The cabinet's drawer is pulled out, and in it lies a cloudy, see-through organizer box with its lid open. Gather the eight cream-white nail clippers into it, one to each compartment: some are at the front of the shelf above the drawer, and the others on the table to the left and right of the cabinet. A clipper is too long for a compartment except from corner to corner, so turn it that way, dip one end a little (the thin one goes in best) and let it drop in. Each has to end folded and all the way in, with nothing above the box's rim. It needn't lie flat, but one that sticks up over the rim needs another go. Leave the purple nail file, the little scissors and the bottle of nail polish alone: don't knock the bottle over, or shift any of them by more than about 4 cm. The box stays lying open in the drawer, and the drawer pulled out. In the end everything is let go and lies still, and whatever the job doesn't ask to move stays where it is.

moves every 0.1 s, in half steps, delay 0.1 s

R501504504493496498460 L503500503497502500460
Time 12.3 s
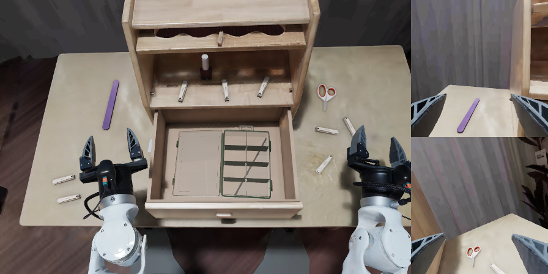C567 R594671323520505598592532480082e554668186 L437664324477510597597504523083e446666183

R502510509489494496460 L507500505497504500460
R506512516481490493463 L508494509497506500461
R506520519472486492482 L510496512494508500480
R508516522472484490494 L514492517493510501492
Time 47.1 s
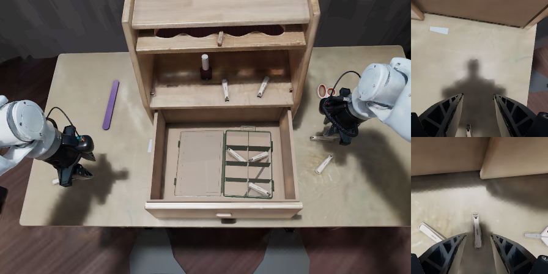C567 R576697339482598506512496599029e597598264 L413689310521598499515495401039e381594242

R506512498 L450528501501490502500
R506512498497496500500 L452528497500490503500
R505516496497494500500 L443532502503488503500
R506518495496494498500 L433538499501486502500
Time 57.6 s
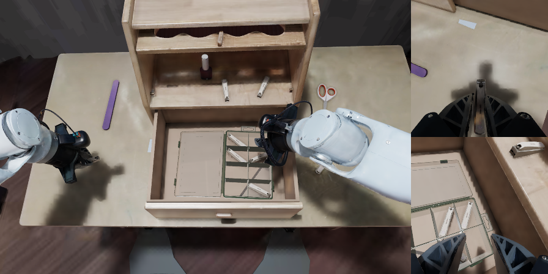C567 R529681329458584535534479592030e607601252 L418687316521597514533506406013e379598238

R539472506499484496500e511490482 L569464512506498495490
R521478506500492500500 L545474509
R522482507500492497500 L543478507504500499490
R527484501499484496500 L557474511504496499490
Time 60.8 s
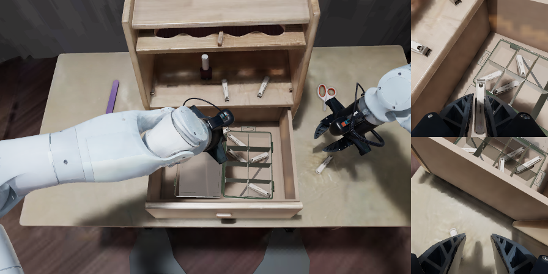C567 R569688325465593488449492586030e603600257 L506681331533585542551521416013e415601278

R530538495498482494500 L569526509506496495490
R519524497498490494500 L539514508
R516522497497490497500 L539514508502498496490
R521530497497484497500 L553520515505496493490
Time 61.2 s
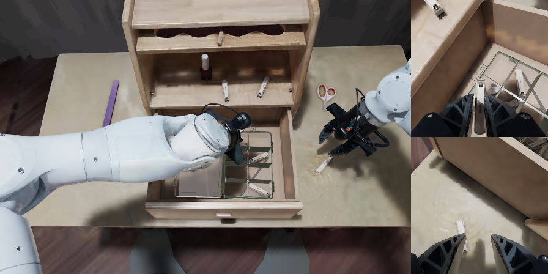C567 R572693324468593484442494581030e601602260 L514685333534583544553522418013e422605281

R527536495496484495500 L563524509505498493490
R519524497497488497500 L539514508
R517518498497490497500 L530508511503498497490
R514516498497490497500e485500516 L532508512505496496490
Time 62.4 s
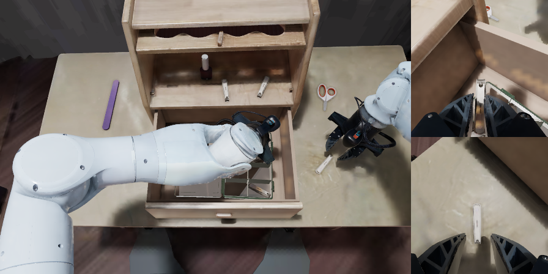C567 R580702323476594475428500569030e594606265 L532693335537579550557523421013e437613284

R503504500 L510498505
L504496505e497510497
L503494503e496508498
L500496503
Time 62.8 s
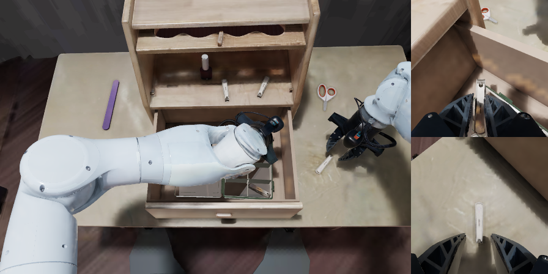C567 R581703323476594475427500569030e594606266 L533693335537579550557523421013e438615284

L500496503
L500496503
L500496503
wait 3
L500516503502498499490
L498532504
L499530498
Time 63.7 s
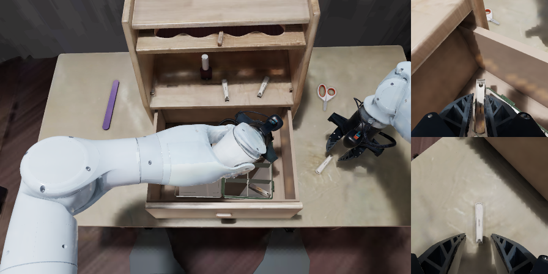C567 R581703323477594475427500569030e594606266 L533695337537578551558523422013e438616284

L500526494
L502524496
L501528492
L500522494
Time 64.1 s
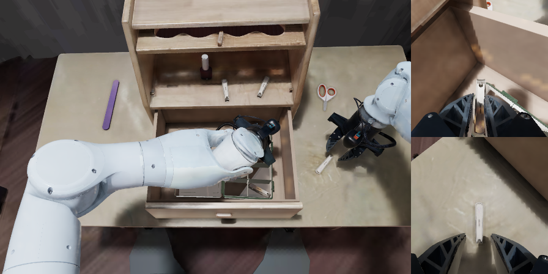C567 R581703323477594475427500569030e594606266 L532700337537578551558523422013e439618283

L500518494
L501514492
L502512487
L498508489
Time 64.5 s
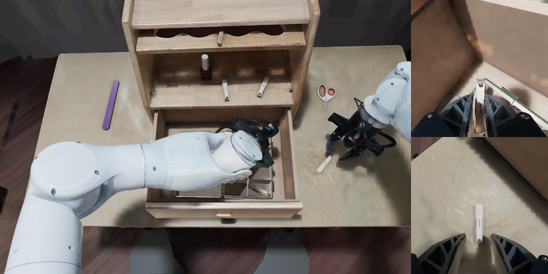C567 R581703323477594475427500569030e594606266 L532702336537578551559523422013e439619283

L493504492
L493504495500500500514
L499504496500500500505e495510497
L502504496
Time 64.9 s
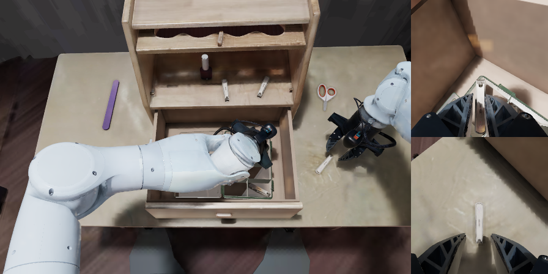C567 R581703323477594475427500569030e594606266 L531702335537578551558523422019e438620283

L500504494
L500502497
L502502496
L502502496
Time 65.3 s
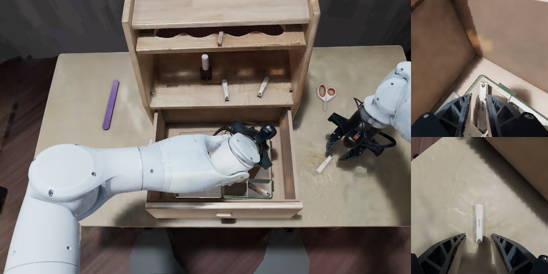C567 R581703323477594475427500569030e594606266 L531703335537578551559523422018e437621283

L502502496
hold
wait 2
L498482494
L495466491
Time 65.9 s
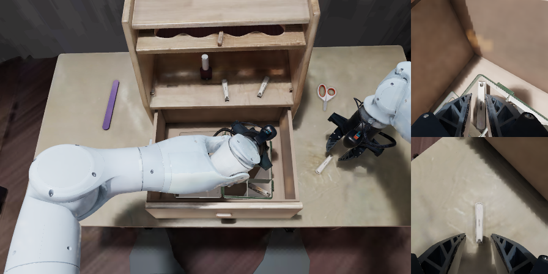C567 R581703323477594475427500569030e594606266 L531701334537578551558523422018e436620282

L492434494500492494512
L492414494499484490512
L498402501500478487507
L502400509500474484500e485504495
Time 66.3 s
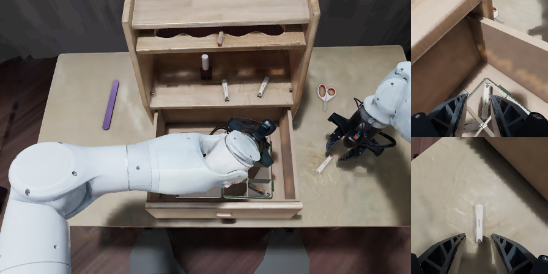C567 R581703323477594475427500569030e594606266 L529684334534576556570519431029e432618282

L501406520498472483500e493510495
L501420526497472481500
L500430543498470483500
L500438552498470483500
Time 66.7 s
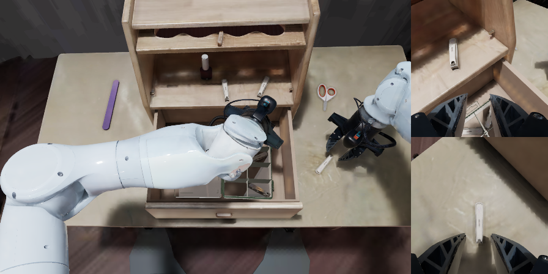C567 R581703323477594475427500569030e594606266 L529668340531573561585508447029e432618282

L499456551500478487500
L498476541499486493500
L499488530499490496500
L498488525500492494500e508508501
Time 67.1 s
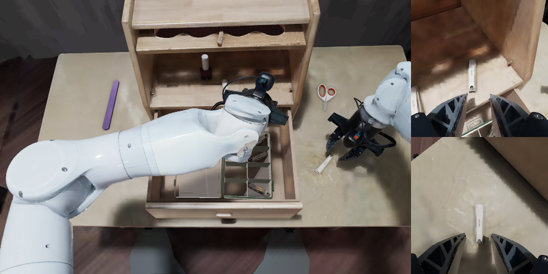C567 R581703323477594475427500569030e594606266 L529663348529571564590503456029e435617283

L499490520499494496500e507510499
L497496515497494497500
L500496516500494497500
L500496516500494497500
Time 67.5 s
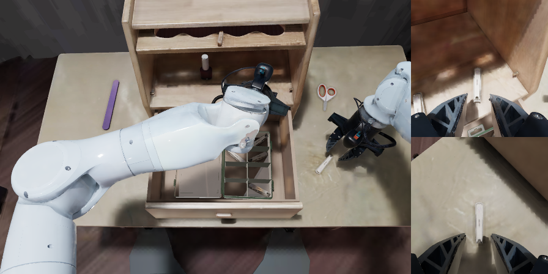C567 R581703323477594475427500569030e594606266 L528662350528571565591501459029e436618283

L499494514500494497500
L498496513
L500498506
hold
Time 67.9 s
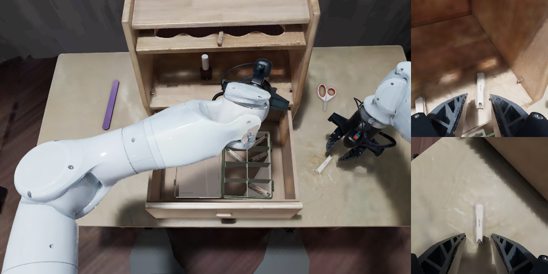C567 R581703323477594475427500569030e594606266 L528662352527570566592501461029e437618283

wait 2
L504516507499502498495
L505534515499504498495
L503548519
L506552519
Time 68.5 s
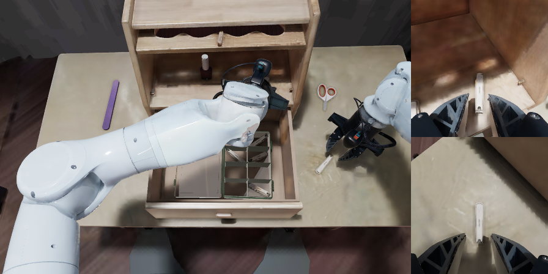C567 R581703323477594475427500569030e594606266 L529667355529570565591499459025e438619283

L505540515
L499530511
L500514506498500501475
L498508501498500501475
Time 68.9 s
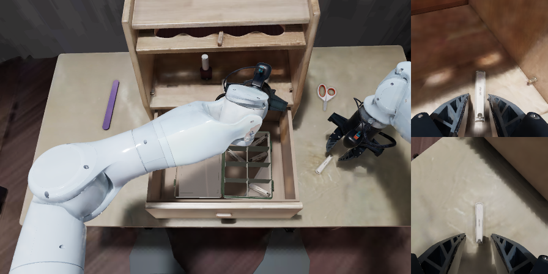C567 R581703323477594475427500569030e594606266 L530672357529571565592500460012e440621283

L500502500500500500488
L500502500500500500488
L500502500500500500488
L499484493498502501490
L498466483498504501490
L499460459493510501490e477498498
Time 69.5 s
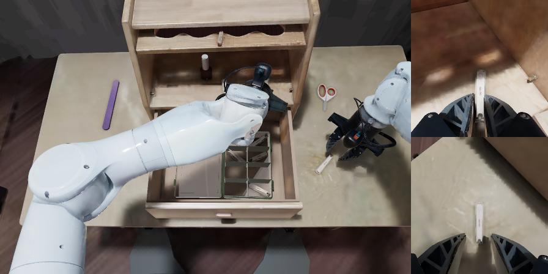C567 R581703323477594475427500569030e594606266 L530670355529572563591500459013e439621283

L499466440489514502490e470502496
L501476441489514499490
L499488438487518500490
L494498431484522503490
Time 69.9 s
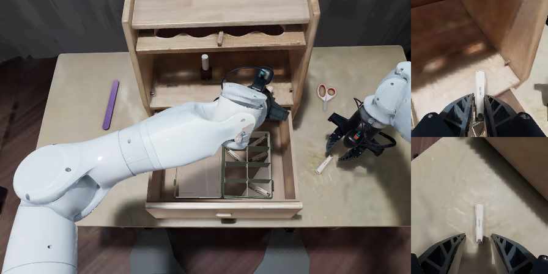C567 R581703323477594475427500569030e594606266 L530666343534578552586496449013e434620282

L497498447489516502490
L498508449489516502490
L495522439484520503490
L493520456487516503490
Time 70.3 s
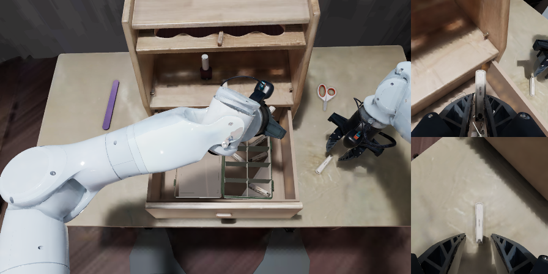C567 R581703323477594475427500569030e594606266 L529668331539583539578492438013e430619281

L495532457485516505490e487486500
L494544450483518504490e487484500
L490538464487514506490
L490540467485514505490
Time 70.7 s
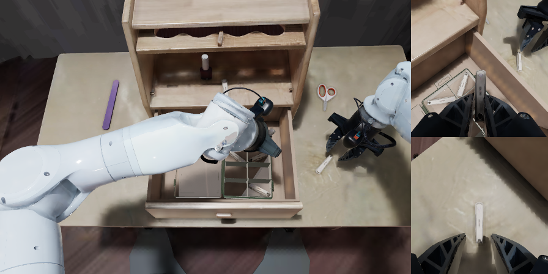C567 R581703323477594475427500569030e594606266 L528676321540588525571487431013e427618281

L491546465484516503490
L490550467485514505490e498484504
L493530482493506504490e499466508
L491520492497506505490
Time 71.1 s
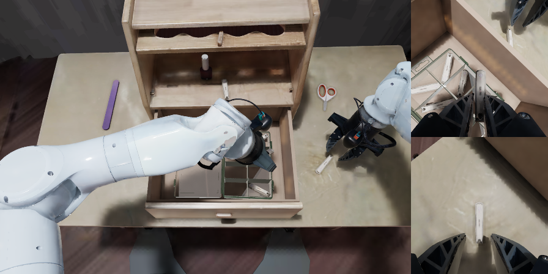C567 R581703323477594475427500569030e594606266 L527684314540591511564481425013e427618281

L494522484494508502490
L496524483493506501490
L495520485494506502490e507470508
L495516491495504504490e509458511
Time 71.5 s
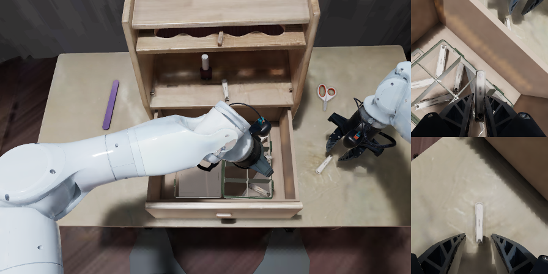C567 R581703323477594475427500569030e594606266 L527689311540592505560478423013e428615282

L495510497498504504490
L496510493496504501490
L496512493e507476505
L496514493497504503490e509470508
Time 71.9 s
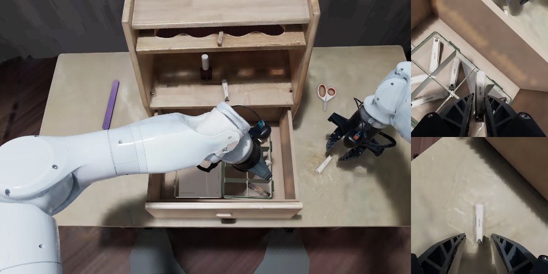C567 R581703323477594475427500569030e594606266 L526691309539592501559476423013e429610283

L495506497
hold
hold
hold
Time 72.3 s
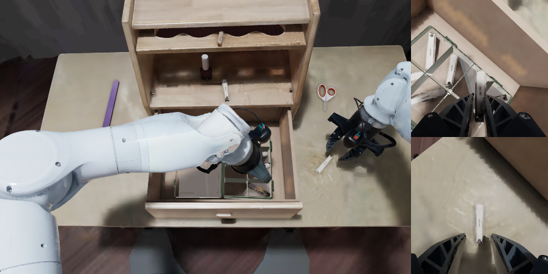C567 R581703323477594475427500569030e594606266 L526692309538592501558477422013e431609284

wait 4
L498514501
L497526503500498500490
L498538504
L503540503e513500502
L501530502e514492504
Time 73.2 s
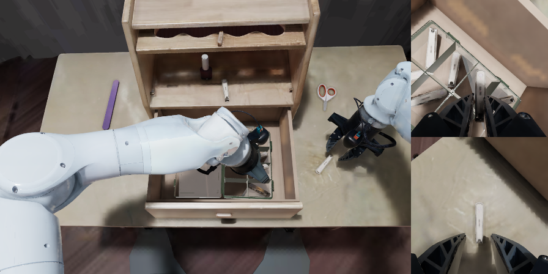C567 R581703323477594475427500569030e594606266 L526699309538592501559476422013e432610284

L497522505
L501520507
L503520503
L503518500
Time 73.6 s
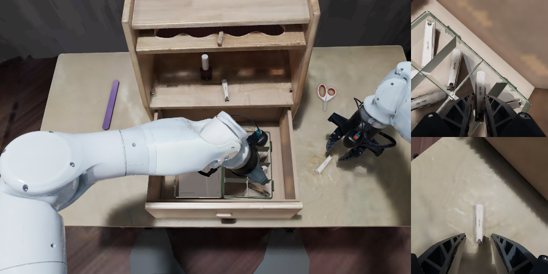C567 R581703323477594475427500569030e594606266 L526702310538593501559477422013e434610284

L504512502e510490502
L504510505e511486504
L500506513
L502504511
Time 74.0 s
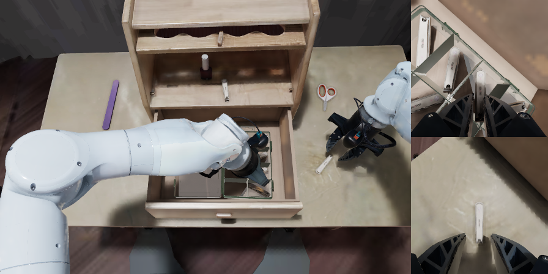C567 R581703323477594475427500569030e594606266 L526704310538592501559476422013e435609285

L505502506
L505502503502500499514
L503500503502498499505
Le507488502
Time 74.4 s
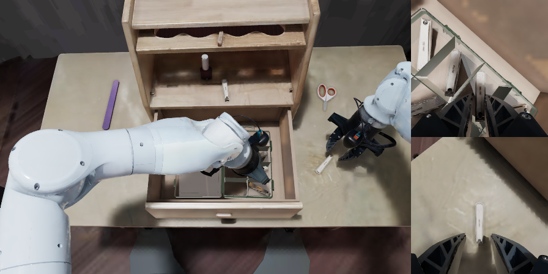C567 R581703323477594475427500569030e594606266 L527704311538592502559477423019e436609285

Le507488502
hold
L503502497
hold
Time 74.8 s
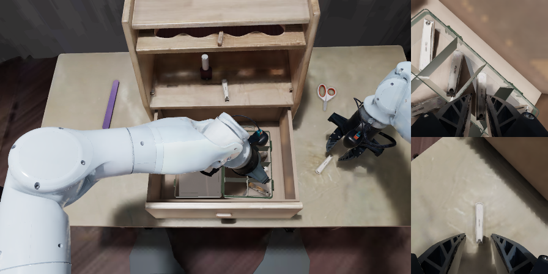C567 R581703323477594475427500569030e594606266 L527704311538592502559477423018e437608285

hold
hold
hold
hold
hold
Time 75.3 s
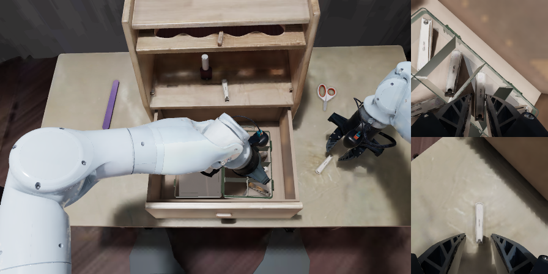C567 R581703323477594475427500569030e594606266 L527704311538592502559477423018e436607285

L496478501
L491456502
L483442520507484502512
L481440533514468501512
L482444537516466500508
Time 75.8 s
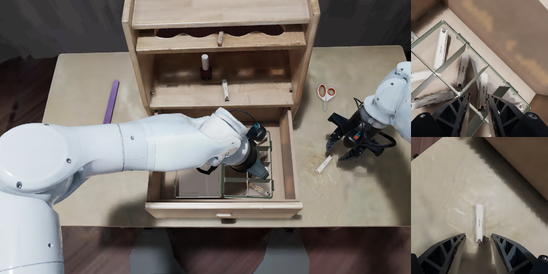C567 R581703323477594475427500569030e594606266 L524695315537592511569481430028e433603284

L482448540515468503500
L481450545515466503500
L481450545514466501500
L478452545515466503500
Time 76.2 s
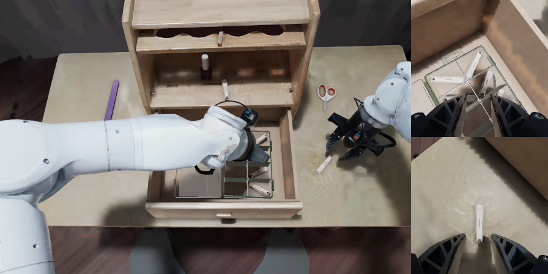C567 R581703323477594475427500569030e594606266 L519685324530591529585489448029e430598284

L480452547517466501500e497498500
L481452545517466501500e500502500
L481456543514466501500
L484456543514466501500
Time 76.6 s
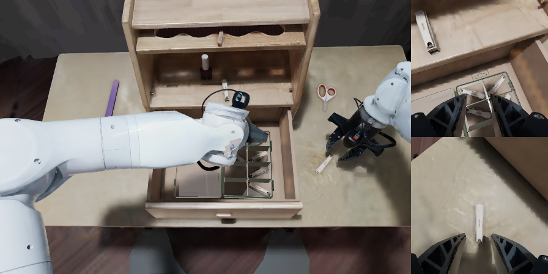C567 R581703323477594475427500569030e594606266 L514674334516586548596496474029e431596284

L482452550515464503500
L479452552515464503500
L479454552517466501500
L483468541511474501500
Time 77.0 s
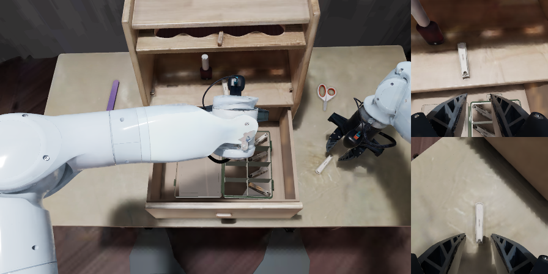C567 R581703323477594475427500569030e594606266 L510666344501580559600500498029e435594285

L490480528506484500500
L491486521506488500500
L493490517506490500500
L495492515503492500500
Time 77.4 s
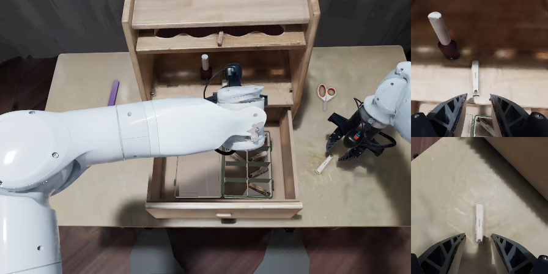C567 R581703323477594475427500569030e594606266 L509663347497579562600500506029e438593285

L493490517503492500500
L493490517506492500500e513480500
L495490515506492500500e514476498
L494494511
